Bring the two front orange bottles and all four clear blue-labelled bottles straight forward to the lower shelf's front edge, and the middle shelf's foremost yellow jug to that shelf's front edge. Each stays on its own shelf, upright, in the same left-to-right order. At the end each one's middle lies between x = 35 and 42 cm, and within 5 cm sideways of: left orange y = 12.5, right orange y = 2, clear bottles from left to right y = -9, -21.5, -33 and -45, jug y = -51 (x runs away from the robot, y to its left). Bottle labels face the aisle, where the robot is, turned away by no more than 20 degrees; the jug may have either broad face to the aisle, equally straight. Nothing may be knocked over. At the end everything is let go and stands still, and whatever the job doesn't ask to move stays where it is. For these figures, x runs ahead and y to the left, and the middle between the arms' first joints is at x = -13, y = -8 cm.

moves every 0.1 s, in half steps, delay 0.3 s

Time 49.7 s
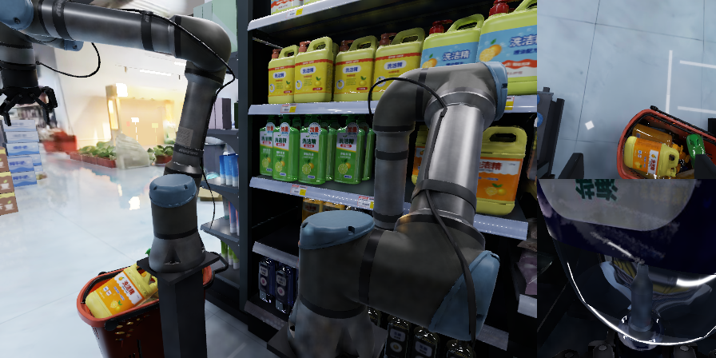C512 R665581459571463560435500576036 L321507455476593528553488584088

R485500481500504500490
R481500475
R481500475500506500490
R482500473
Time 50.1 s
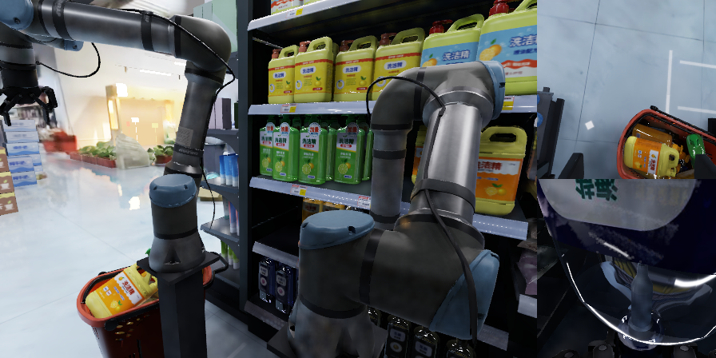C512 R661581454572463558438500578036 L321507455476593528553488584088

R481500475500506500490
R482500473
R485500481500504500490
R487502480500504500490
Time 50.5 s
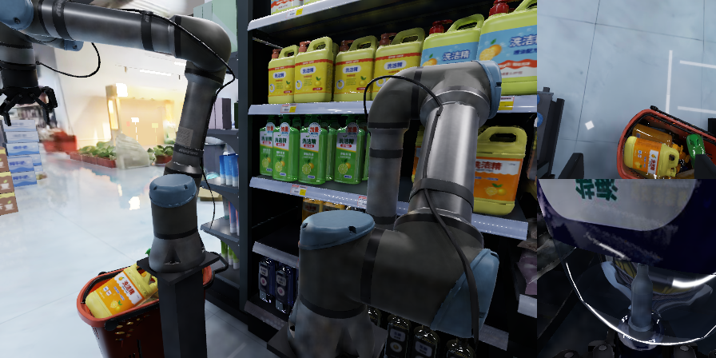C512 R659581450574463556440500580036 L321507455476593528553488584088

R486502478
R482502473498506501490
R482504476
R483502478500506500490
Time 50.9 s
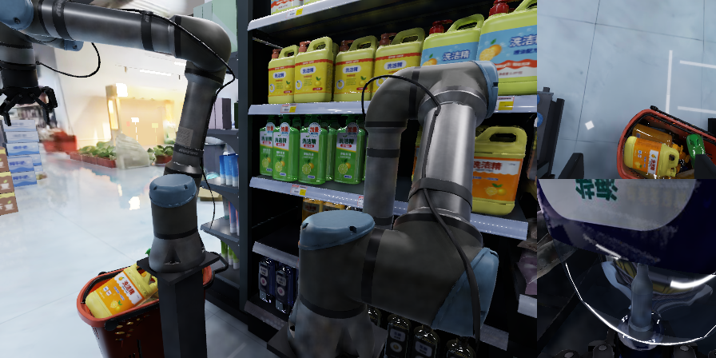C512 R656580445575462554442500581036 L321507455476593528553488584088

R484502479
R487504480500504500490
R488504482
R488504486498504501490
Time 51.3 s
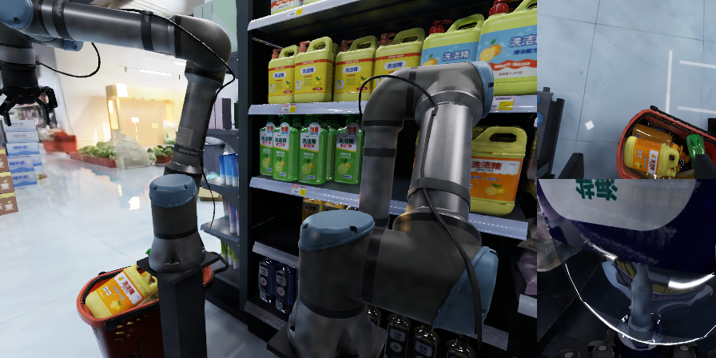C512 R653580441577462551445500583036 L321507455476593528553488584088

R491504489
R492504491
R493506490
R493506490
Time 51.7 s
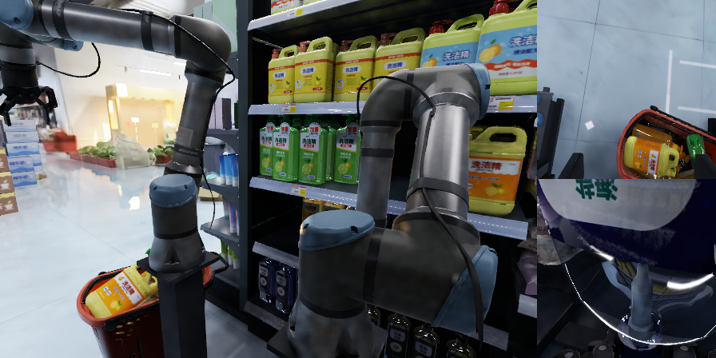C512 R651580438578463550446500584036 L321507455476593528553488584088

R493506490500502500490
R493506493
R493506493
R494506494
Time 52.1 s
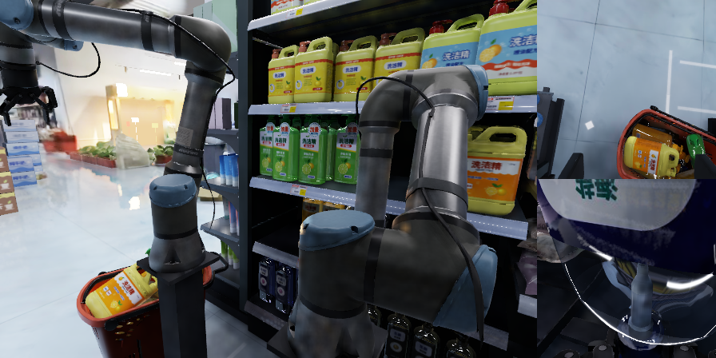C512 R650581436578462550447500584036 L321507455476593528553488584088

R496506493498502501490
R496506493
R494506494
R495504496
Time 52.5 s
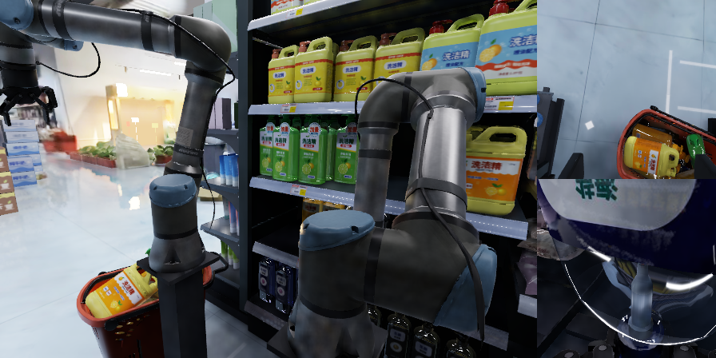C512 R649581435579462549447500585036 L321507455476593528553488584088

R496504498
R497504495
R497504495
R497506495
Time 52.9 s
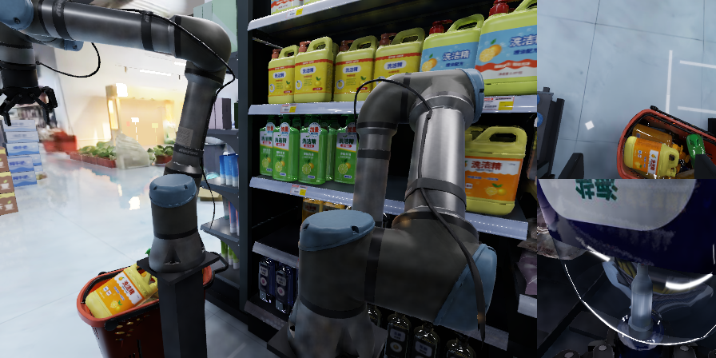C512 R648581434579463548448500585036 L321507455476593528553488584088

R495506496
R495506496500502500490
R495504496
R497504495
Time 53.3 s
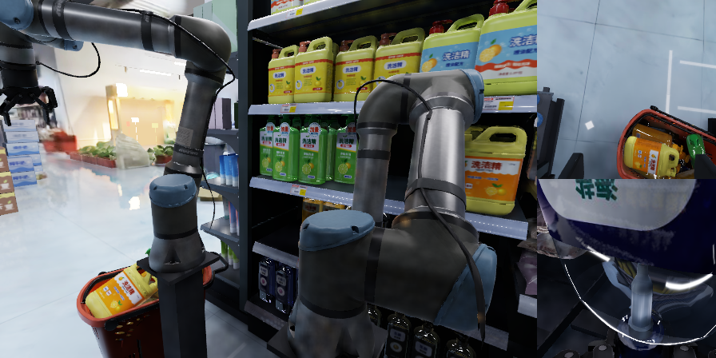C512 R648581433579462548448500585036 L321507455476593528553488584088

R498504497
R499504498
R499504498
R499504498
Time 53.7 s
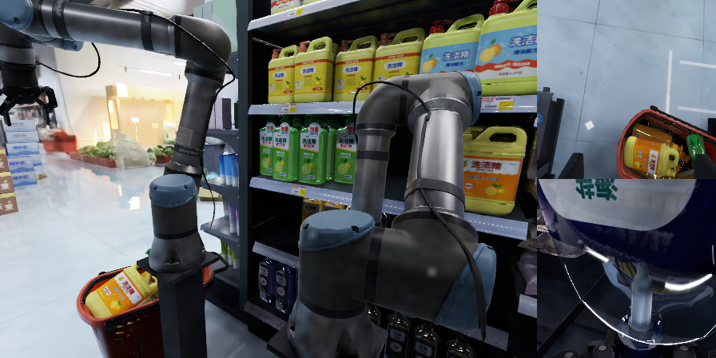C512 R647581432579462547449500586036 L321507455476593528553488584088

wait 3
R500500500500500500518
R501500502500500500518
R489500498498508501518
R478500496498516501513
R471498496498520504500
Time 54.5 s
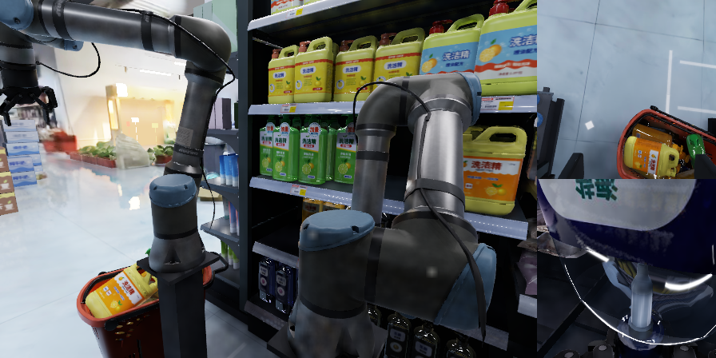C512 R647582432579462548449500586041 L321507455476593528553488584088

R471500500498516504500
R470500506496514505500
R474500508498510504500
R476500514499504506500
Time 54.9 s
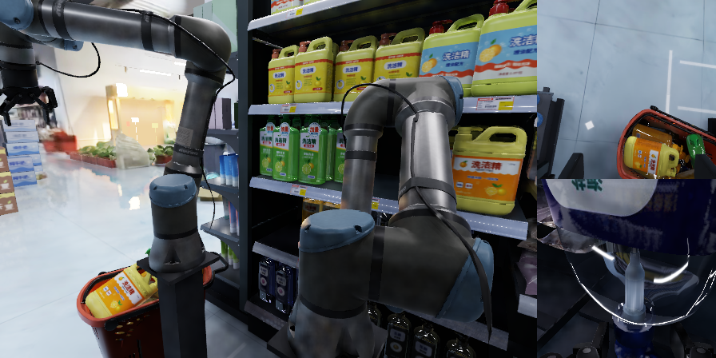C512 R643581431585464539458500591054 L321507455476593528553488584088

R478498517499500506500
R478498522497498507500
R481500525496494505500
R483498528498490504500
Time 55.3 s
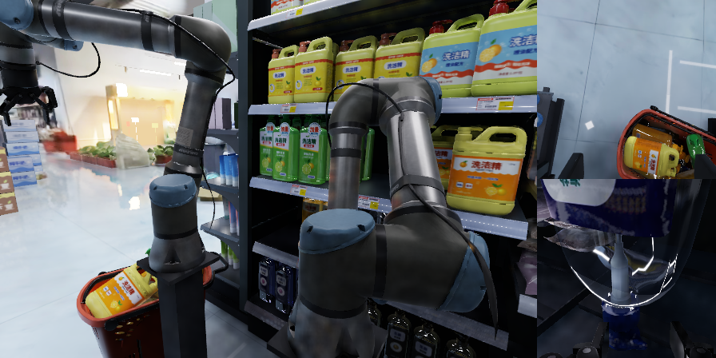C512 R638581434587467537461500592054 L321507455476593528553488584088

R484498530498486504500
R485498527498488504500
R486500529498486504500
R488500532499484503500
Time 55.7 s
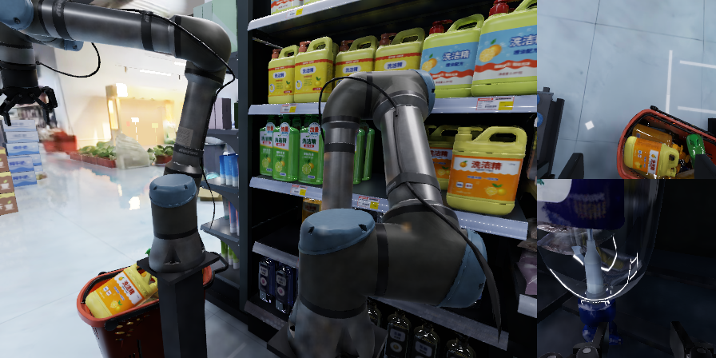C512 R635581439586471543456500590054 L321507455476593528553488584088

R489498534499480503500
R491498533501482502500
R492498527500484500500
R493498529500486500500
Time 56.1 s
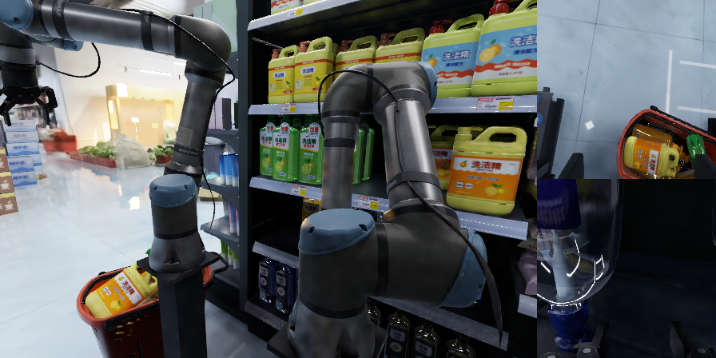C512 R633582444582473551447500585054 L321507455476593528553488584088

R493498529498484501500
R493498533498482501500
R493498533500482500500
R493498533500484500500
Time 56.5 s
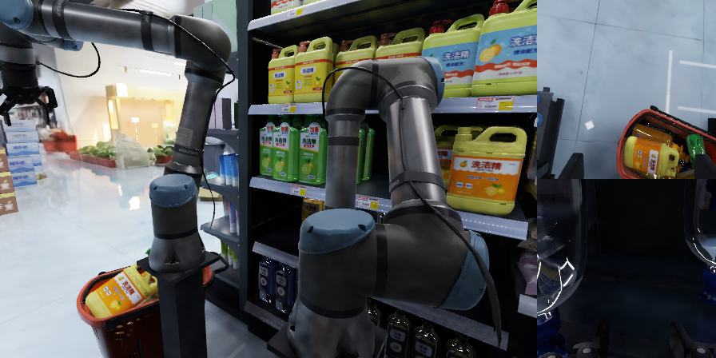C512 R631582449576474559439500579054 L321507455476593528553488584088

R491498533501486502500
R491500530499488503500
R491500533498490501500
R492500532498490501500
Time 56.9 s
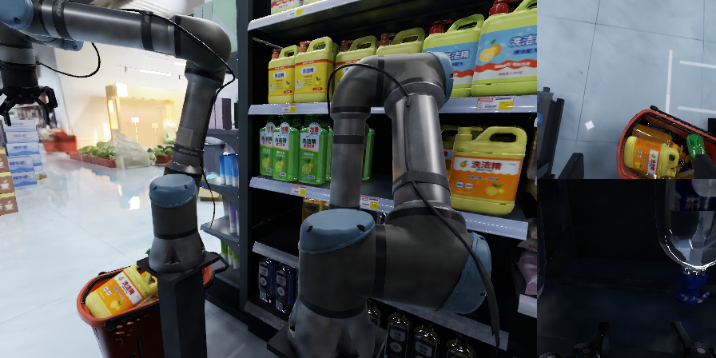C512 R629582455569474567431501572054 L321507455476593528553488584088

R491498530498490501500
R494498521499494503500
R495498518498496501500
R496500519
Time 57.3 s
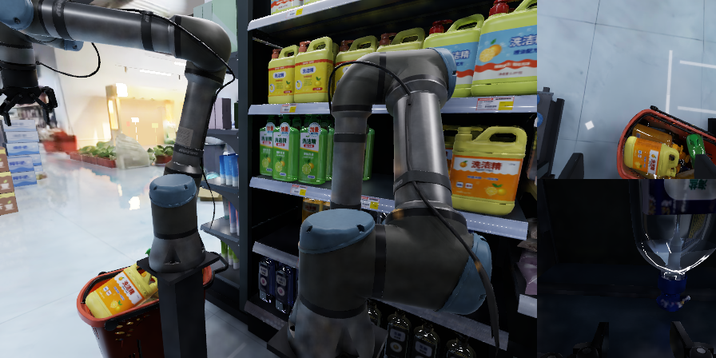C512 R628582461565476572426500567054 L321507455476593528553488584088

R493498522498498501500
R493498522
R493498519498498501500
R495500518
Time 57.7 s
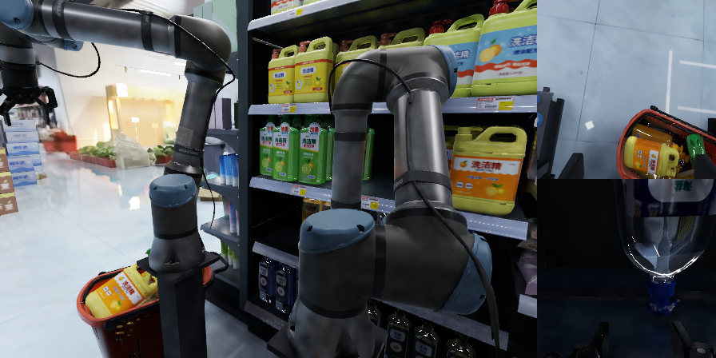C512 R627582464564477574424500566054 L321507455476593528553488584088

R496500515
R494498513498498501500
R496500512
R497498509
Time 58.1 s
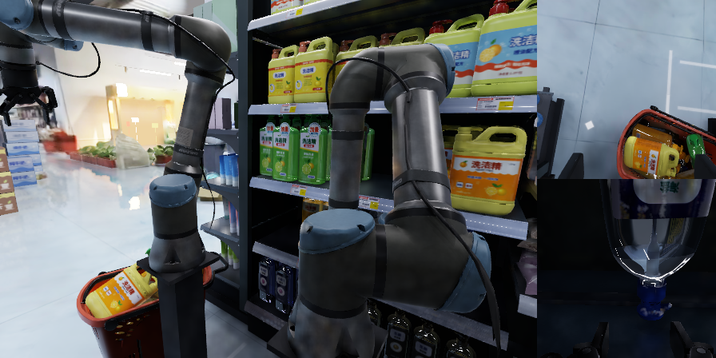C512 R626582467563478574424501565054 L321507455476593528553488584088

R497498509
R497500509
R497500509
R498500508
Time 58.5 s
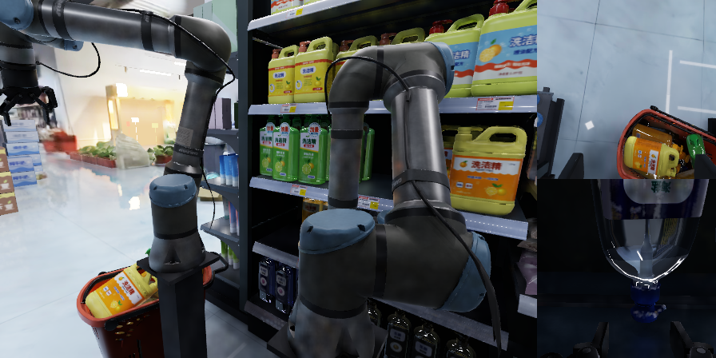C512 R625582468563479575423501564054 L321507455476593528553488584088

R498502508500502500500
R498502508
R497502507
R499500506
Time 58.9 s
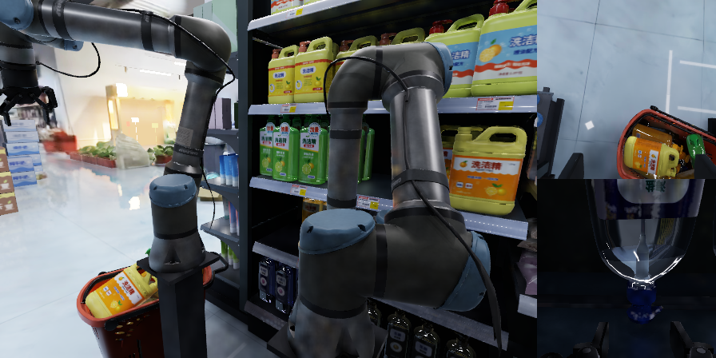C512 R625582470563479575424501564054 L321507455476593528553488584088

R497500507
R498500508
R497500507498502501500
R499500506
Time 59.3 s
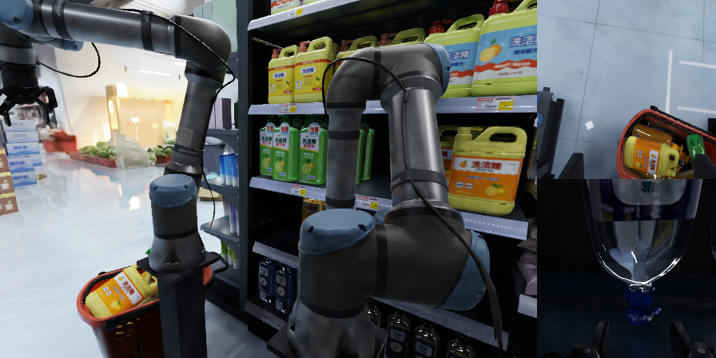C512 R625582471563479574424501565054 L321507455476593528553488584088

R497498507
R497500507
R498498508
R499498506
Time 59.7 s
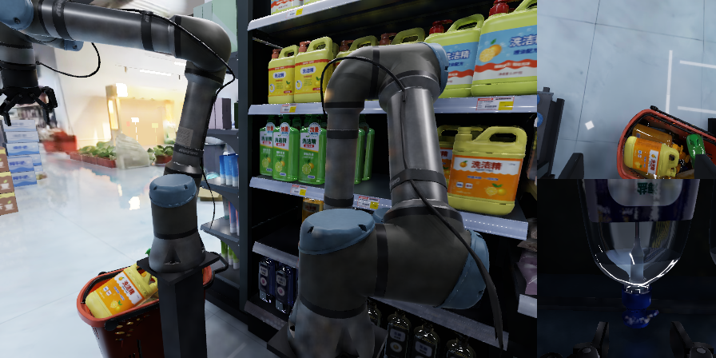C512 R624583472564480574424501565054 L321507455476593528553488584088

hold
hold
hold
hold
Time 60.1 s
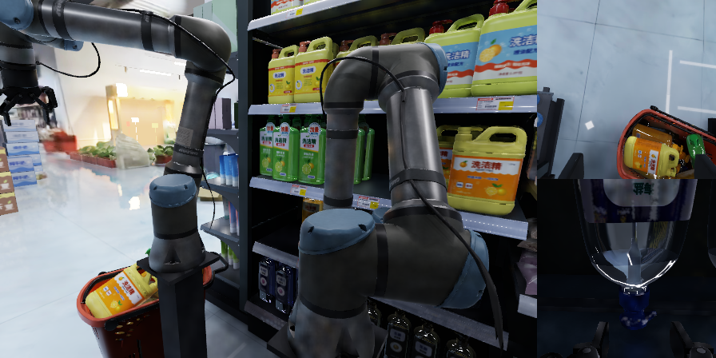C512 R624583473564480574424501565054 L321507455476593528553488584088

R508500509
R517500518
R524500522
R523502520
R522502519
R519502518
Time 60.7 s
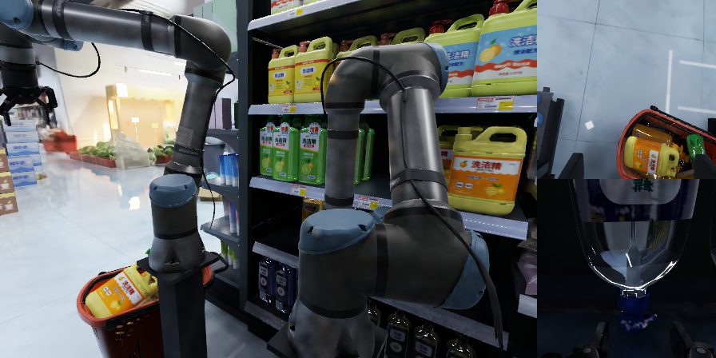C512 R627582476564480574424501565054 L321507455476593528553488584088

R512502511
R511504509
R511504509
R514502514
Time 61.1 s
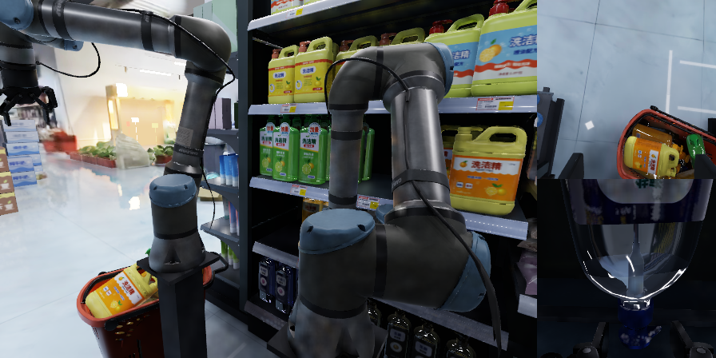C512 R630582479564479574424501565054 L321507455476593528553488584088

R513502513
R512502511
R510504508
R510502508
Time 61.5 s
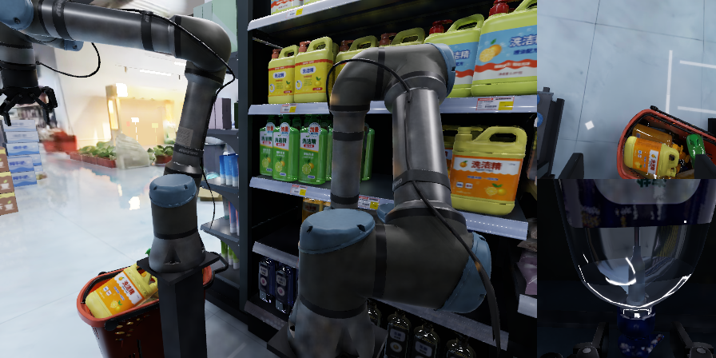C512 R632582481564479574424501565054 L321507455476593528553488584088

R509504506
R509502506
R506504506
R506502506
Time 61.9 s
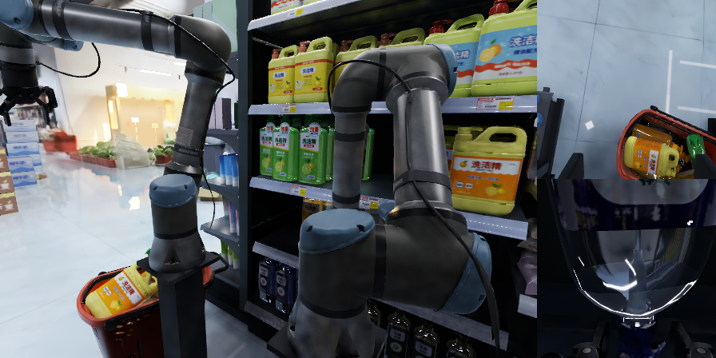C512 R633582483564479574424501565054 L321507455476593528553488584088

R506502506
R505502504
R505502504
R504504502
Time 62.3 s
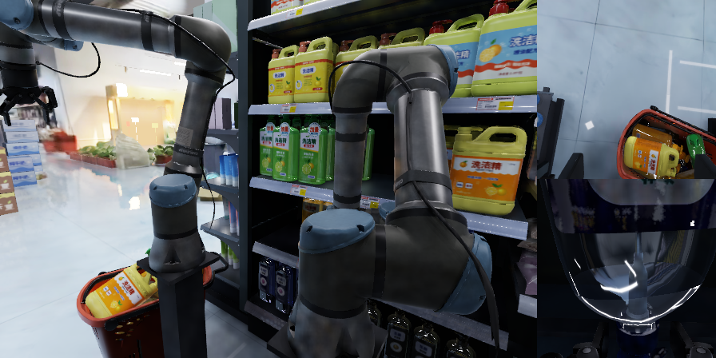C512 R634582484564480574424501565054 L321507455476593528553488584088

R505504504
R504504502
R507502503
R506502501
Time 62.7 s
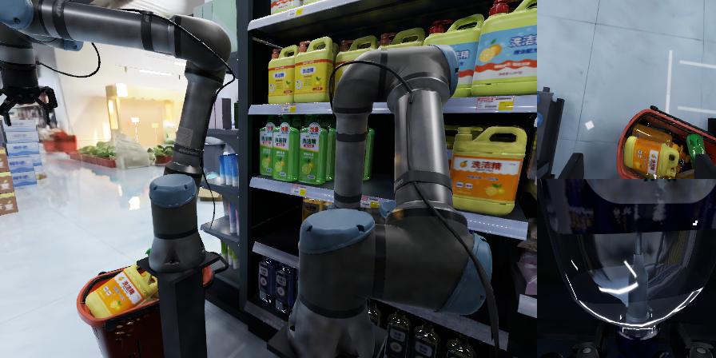C512 R635582485564480574424501565054 L321507455476593528553488584088

R503502501500502500460
R500502500500502500460
R500502500500500500460
R500504500500500500463
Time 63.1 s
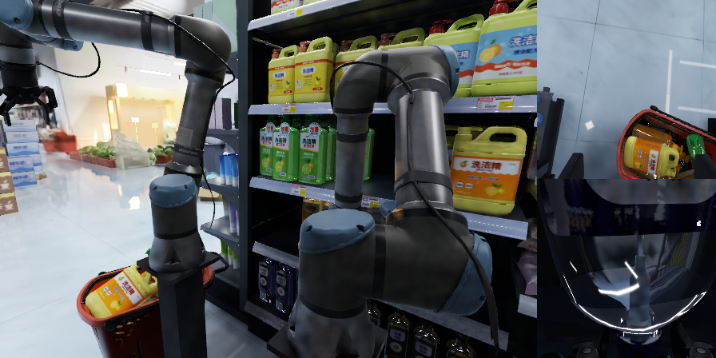C512 R636582485564480574425501566053 L321507455476593528553488584088

R500504500500500500465
R499504498500500500465
R499502498500500500465
hold
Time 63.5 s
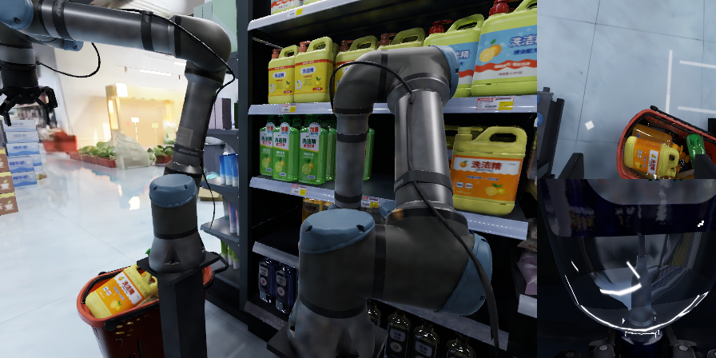C512 R636582485565479573425500566035 L321507455476593528553488584088

hold
hold
hold
R500498500
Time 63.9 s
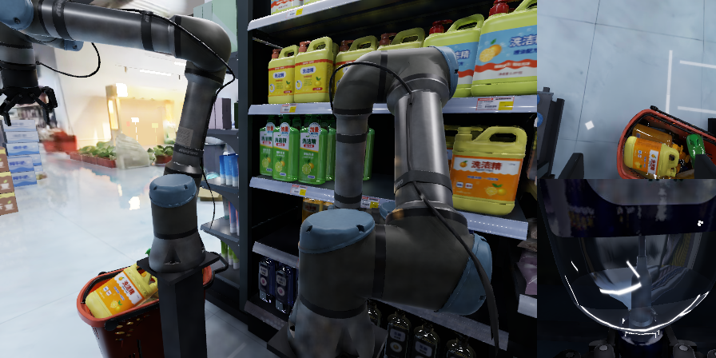C512 R636582485565479573425500566035 L321507455476593528553488584088

R500492500
R500492500
R500494500
R501494502
R501494502
R500494500
R500494500
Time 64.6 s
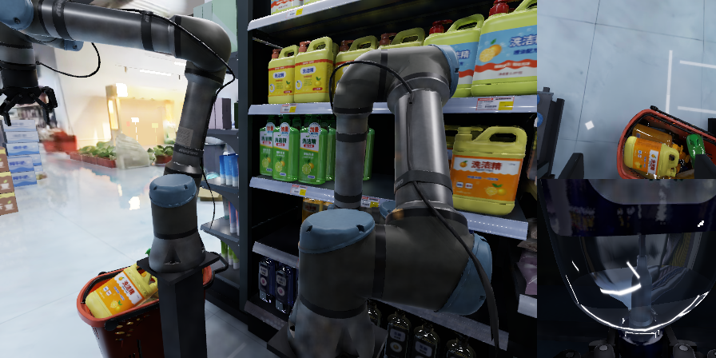C512 R636582485565480574425501566035 L321507455476593528553488584088

R501494502
R501494502
R501496502
hold
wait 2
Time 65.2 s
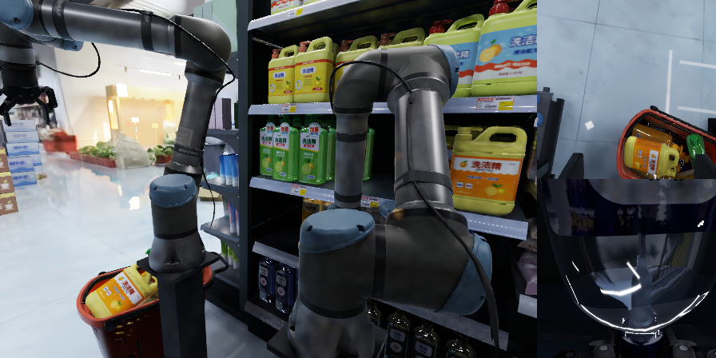C512 R636581485565479573425500566035 L321507455476593528553488584088

R493500490500496500490
R488500479500494500490
R484502470498492501490
R486502471500494500490
R484502470500492500490
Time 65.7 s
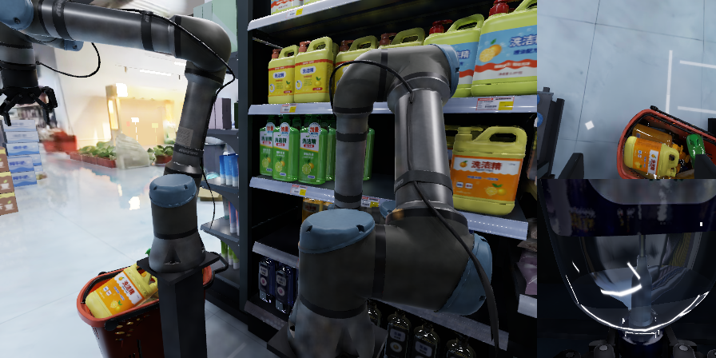C512 R635581483563479575424500565035 L321507455476593528553488584088

R484502470500492500490
R486504468498492501490
R486500471500494500490
R486500471500494500490
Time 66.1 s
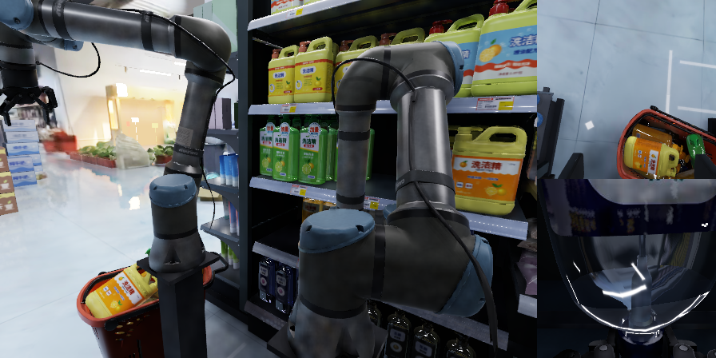C512 R631582478559479578420501560035 L321507455476593528553488584088

R484500472500494500490
R484500470500492500490
R484500470500492500490
R486500468500492500490
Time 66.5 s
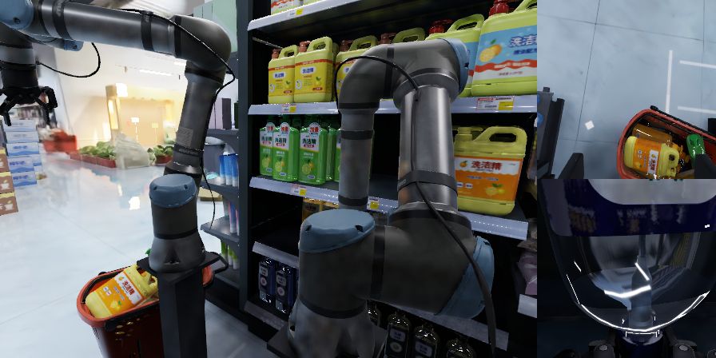C512 R629582473556480580418501558035 L321507455476593528553488584088

R486500471500494500490
R486500471500494500490
R484500472500494500490
R484500470500492500490
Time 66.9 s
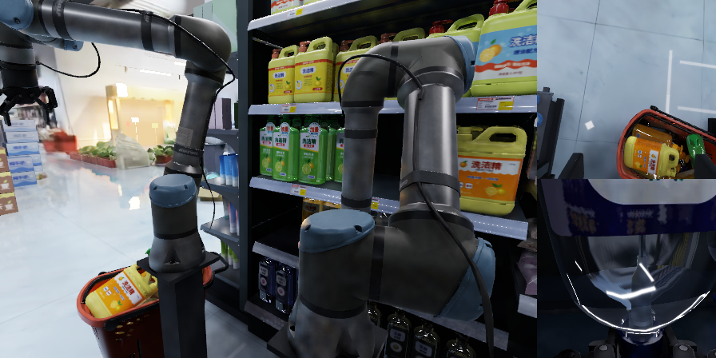C512 R626582468552479583415501553035 L321507455476593528553488584088

R484500470500492500490
R486500471500494500490
R486500476500494500490
R490500478
